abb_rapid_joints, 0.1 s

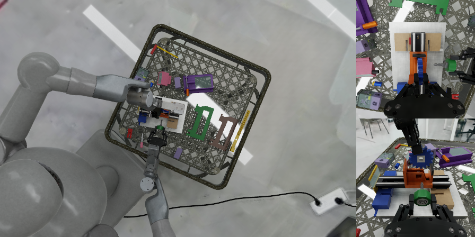R joints 33 55 -89 -109 49 -16 -30, 415 -69 84, 80 54 -26, 56 -83 -1, 29. L joints -108 7 127 -76 -117 49 -2, 482 -13 145, 14 -21 -97, -82 -57 0, 8. Camera 414 -191 1491, 7 7 -99, 71 -70 0
T_ROB_R: MoveAbsJ [33.4,55.2,-89.1,-108.6,49.2,-15.9,-30.3], vmax, fine, tool0;
T_ROB_R: g_MoveTo 29.1;
T_ROB_L: MoveAbsJ [-107.8,6.7,126.9,-76.2,-117.1,49.0,-2.1], vmax, fine, tool0;
T_ROB_L: g_MoveTo 7.9;

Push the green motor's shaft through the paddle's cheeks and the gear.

T_ROB_R: MoveAbsJ [33.4,55.2,-89.1,-108.5,49.0,-15.9,-30.2], vmax, fine, tool0;
T_ROB_R: g_MoveTo 0.0;
T_ROB_L: MoveAbsJ [-107.8,7.0,126.9,-76.5,-117.0,48.9,-2.1], vmax, fine, tool0;
T_ROB_L: g_MoveTo 0.0;
